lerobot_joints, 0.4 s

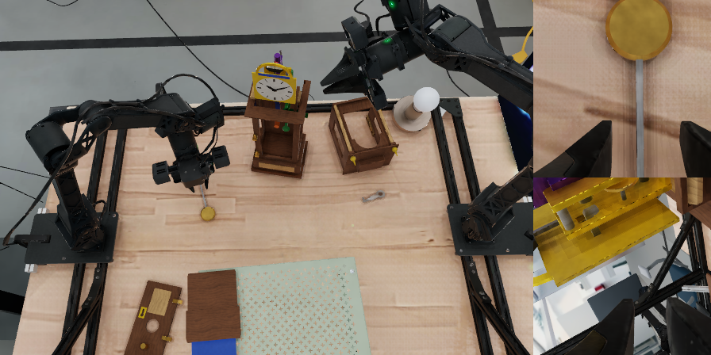R joints -49 90 87 -36 -63 78, 189 -96 362, -31 91 -29, -31 -39 -87, 14. L joints 38 107 64 -57 21 115, 126 200 50, -37 -10 -92, -27 96 0, 29. Camera -287 1 1009, 41 3 -91, -1 -100 -4
{"right_j1.pos": -49.1, "right_j2.pos": 89.7, "right_j3.pos": 86.9, "right_j4.pos": -36.3, "right_j5.pos": -62.5, "right_j6.pos": 78.1, "right_grip.pos": 17, "left_j1.pos": 38.2, "left_j2.pos": 107.2, "left_j3.pos": 64.3, "left_j4.pos": -56.6, "left_j5.pos": 21.4, "left_j6.pos": 114.7, "left_grip.pos": 36}

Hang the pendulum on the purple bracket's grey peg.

{"right_j1.pos": -49.1, "right_j2.pos": 89.7, "right_j3.pos": 86.9, "right_j4.pos": -36.3, "right_j5.pos": -62.5, "right_j6.pos": 78.1, "right_grip.pos": 17, "left_j1.pos": 36.6, "left_j2.pos": 108.7, "left_j3.pos": 60.8, "left_j4.pos": -50.4, "left_j5.pos": 21.8, "left_j6.pos": 113.1, "left_grip.pos": 23}
